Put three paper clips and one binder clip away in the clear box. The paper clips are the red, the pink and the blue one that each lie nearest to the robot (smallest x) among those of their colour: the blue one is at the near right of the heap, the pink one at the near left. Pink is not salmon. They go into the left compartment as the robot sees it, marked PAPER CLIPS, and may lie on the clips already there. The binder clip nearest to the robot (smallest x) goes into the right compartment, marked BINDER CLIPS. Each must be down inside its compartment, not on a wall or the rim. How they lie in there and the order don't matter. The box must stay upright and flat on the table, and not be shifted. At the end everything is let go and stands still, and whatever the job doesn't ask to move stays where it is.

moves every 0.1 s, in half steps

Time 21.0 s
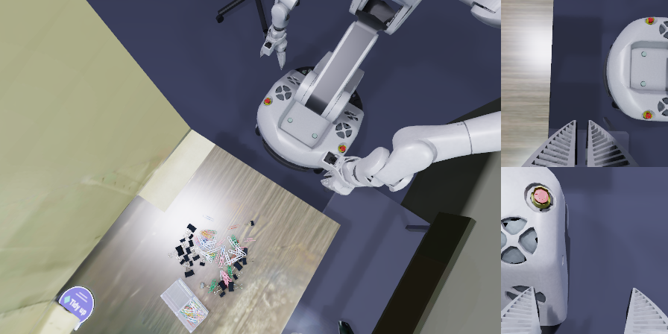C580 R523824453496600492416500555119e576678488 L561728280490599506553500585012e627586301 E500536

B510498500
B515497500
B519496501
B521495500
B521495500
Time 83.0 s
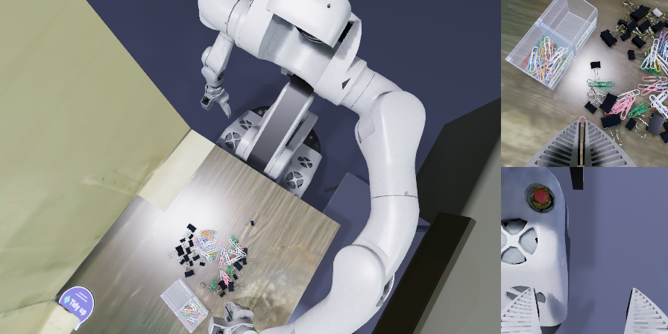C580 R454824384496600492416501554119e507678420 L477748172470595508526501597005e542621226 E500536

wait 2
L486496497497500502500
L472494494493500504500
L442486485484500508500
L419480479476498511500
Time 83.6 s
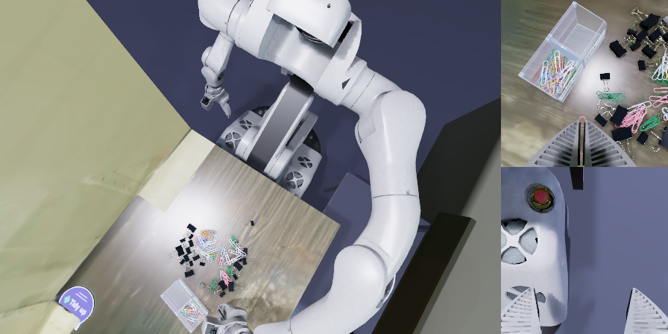C580 R454824384496600492416501554119e507678420 L468746169466594499525510596005e542619226 E500536

L399474480473500513500
L391472480471500514500
L405488483473500513500
L423506488474500512500
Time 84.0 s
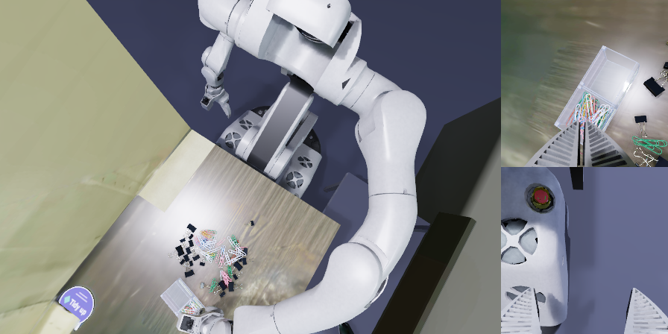C580 R454824384496600492416501554119e507678420 L448741164456588480522532592005e538618228 E500536

L453536497487502506500
L474558505
L487550499
L494538502
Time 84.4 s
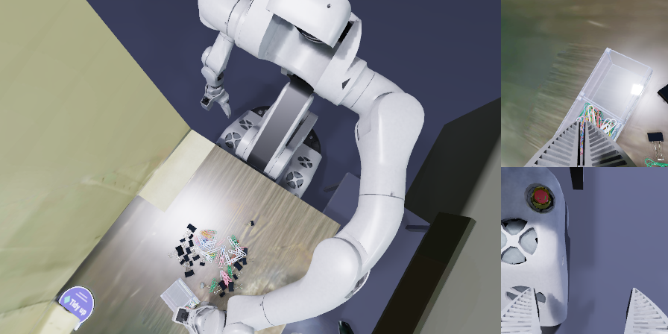C580 R454824384496600492416501554119e507678420 L443749163455586477522535591005e534624229 E500536

L498520501
L498510501
hold
hold
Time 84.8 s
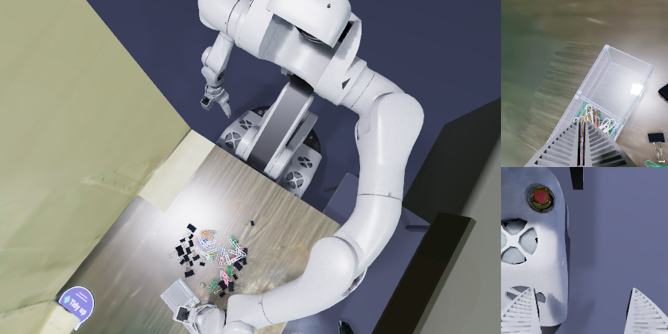C580 R454824384496600492416501554119e507678420 L443751163455586477522535591005e533626229 E500536

hold
L498502501498500501510
L498502501500500500510
L503502501500500500505
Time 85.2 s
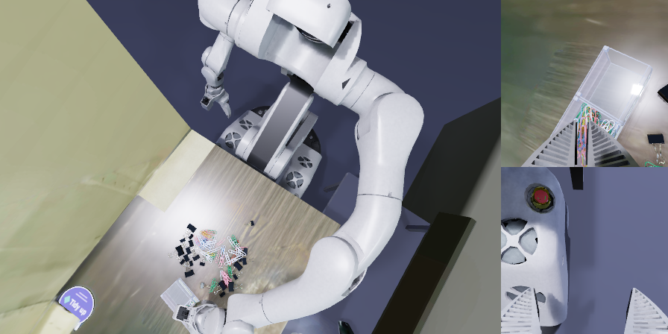C580 R454824384496600492416501554119e507678420 L443751164455586477522535591013e533626229 E500536

hold
hold
hold
L501484502
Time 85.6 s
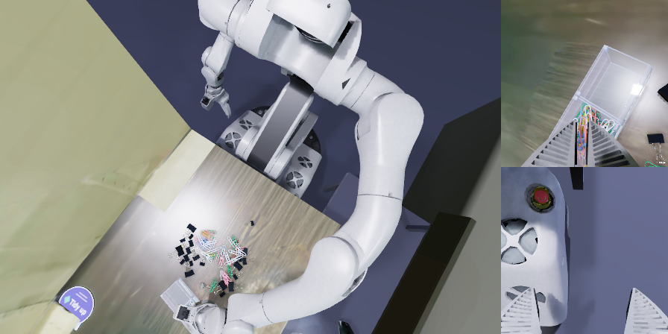C580 R454824384496600492416501554119e507678420 L443751164454586477522536591013e534625229 E500536

L503468505
L525450527503494498516
L543442551508490497516
L564464580511486498508
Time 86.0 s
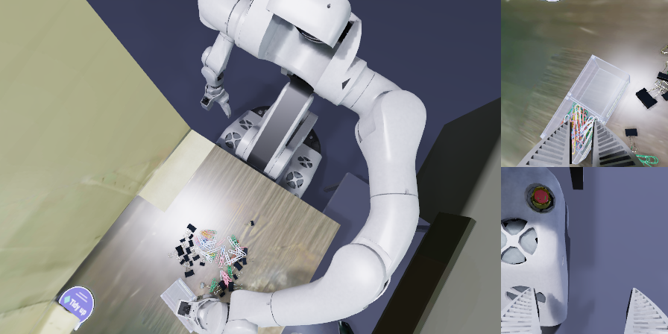C580 R454824384496600492416501554119e507678420 L448743173456587478519532593027e542616227 E500536

L579490599513480498500
L587506611517480496500
L585506612516480495500
L582504611516480495500
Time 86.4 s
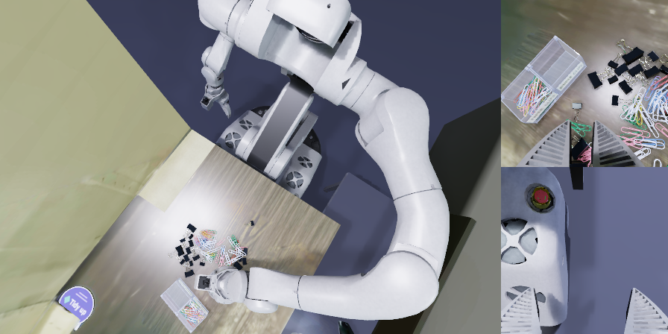C580 R454824384496600492416501554119e507678420 L464744195461590482506522597028e558610225 E500536

L583506613517480496500
L583506613517480496500
L585508614517480496500
L585510614517482496500
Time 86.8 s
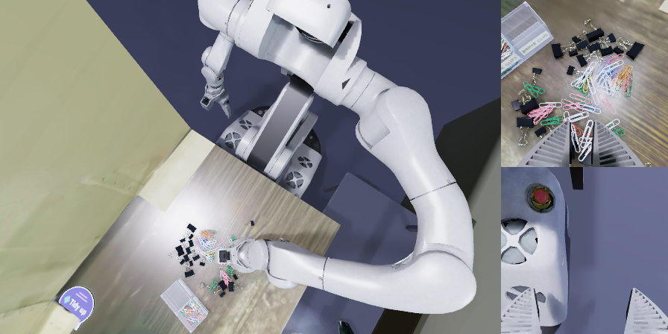C580 R454824384496600492416501554119e507678420 L480745218466593487493511599028e572610225 E500536

L583508615517482496500
L573510608515480497500
L565514599515482497500
L550532572511488498500
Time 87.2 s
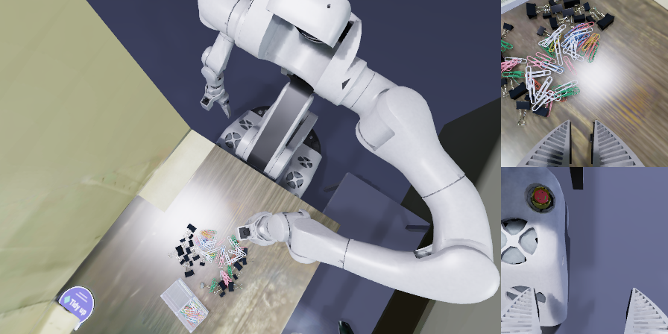C580 R454824384496600492416501554119e507678420 L495748237469595491481503598028e582613226 E500536

L538548547507492500500
L522544526
L513534513
L506518506
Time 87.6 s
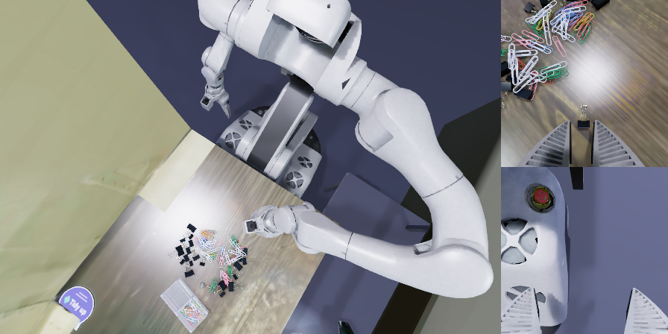C580 R454824384496600492416501554119e507678420 L499756242469595493478500598028e584618226 E500536

L505508504
hold
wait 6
L493510500
L487518499
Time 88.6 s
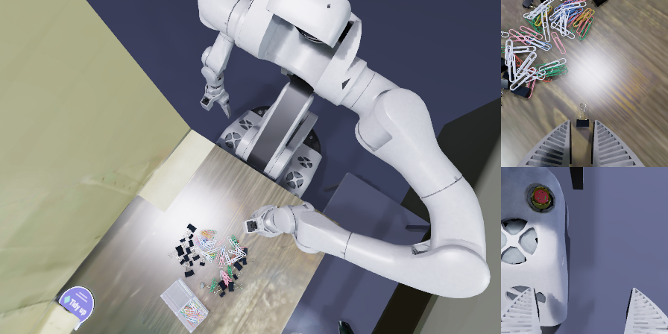C580 R454824384496600492416501554119e507678420 L499758242469595493478500598028e583619226 E500536

L487520499
L488520500499498498500
L494514502
L498510504
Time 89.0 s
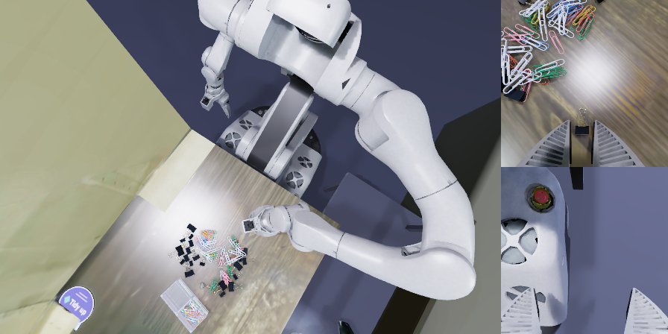C580 R454824384496600492416501554119e507678420 L497761242470595492477501597028e579621225 E500536

L499504503
hold
L500500500500500500483
L500500500500500500483
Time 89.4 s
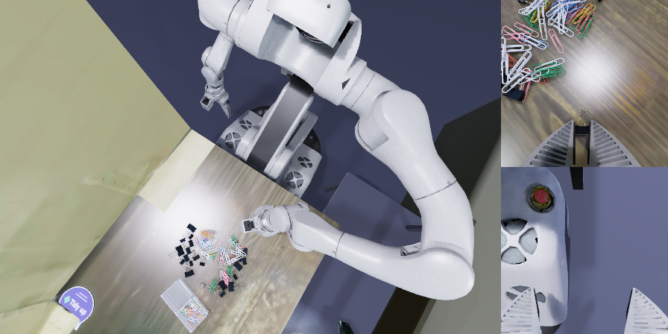C580 R454824384496600492416501554119e507678420 L497761242470595492477501597017e579621224 E500536

L498500501500500500494
L498500501500500500495
L500500500500500500495
L500500500500500500495
L500500500500500500505
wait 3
L500486500
L499470498
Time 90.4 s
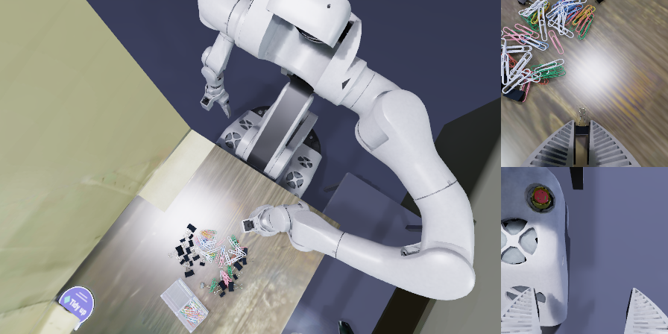C580 R454824384496600492416501554119e507678420 L497760242470595492477500597016e579620225 E500536

L492454488
L486444475
L486456475
L490470481
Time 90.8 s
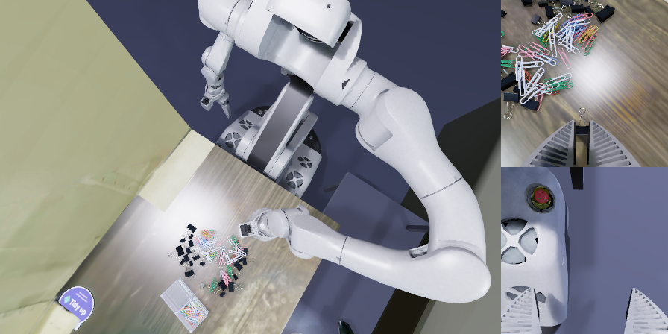C580 R454824384496600492416501554119e507678420 L494751239470595492477501597016e581615226 E500536

L498486489
L499494496
hold
hold
L490498488500506500500
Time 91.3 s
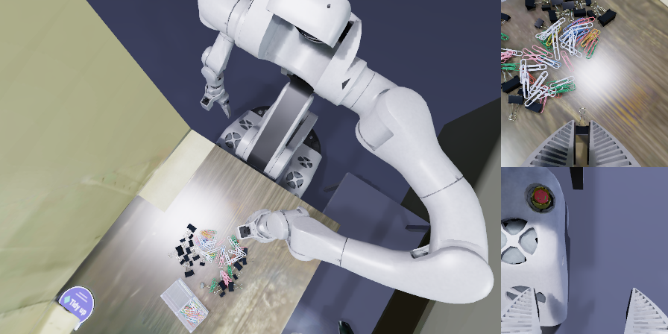C580 R454824384496600492416501554119e507678420 L494750238470595493477500597016e580614226 E500536

L477496477497510499500
L453492447488516500500
L432490430484524501500
L415488414481530500500
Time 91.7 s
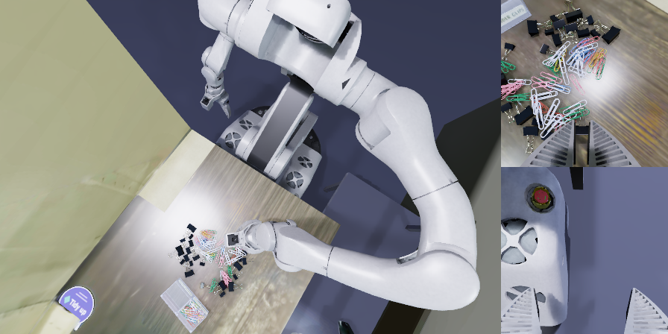C580 R454824384496600492416501554119e507678420 L483748227468594490490507599016e571611225 E500536

L408486407481534500500
L403484403481534500500
L405484402481532500500
L403486403479534502500
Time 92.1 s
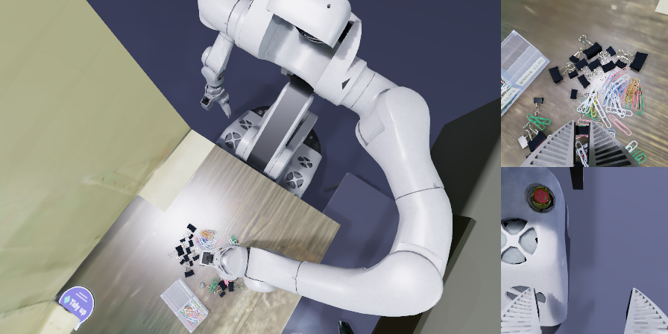C580 R454824384496600492416501554119e507678420 L463745207464592486514520597016e555608226 E500536

L400486405479534502500
L399488408481532500500
L400488410481532500500
L406492416482532502500
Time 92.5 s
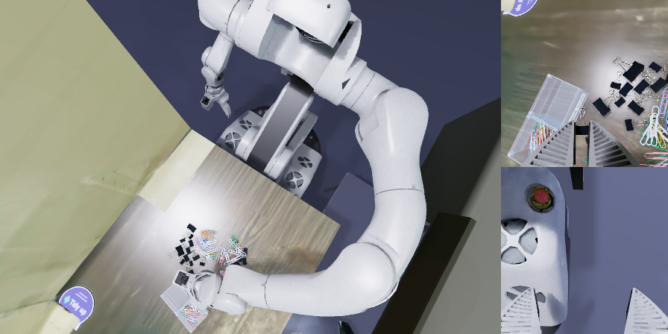C580 R454824384496600492416501554119e507678420 L443741188459590482535533587016e539610229 E500536

L414496423484530501500
L434520443488524500500
L450540461490518499500
L476562482494510499500
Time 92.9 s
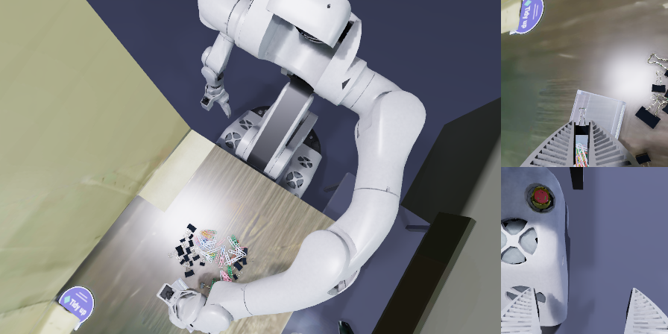C580 R454824384496600492416501554119e507678420 L431745176456588481547541578016e526620233 E500536

L488570496
L499558503
L501542504
L501522502
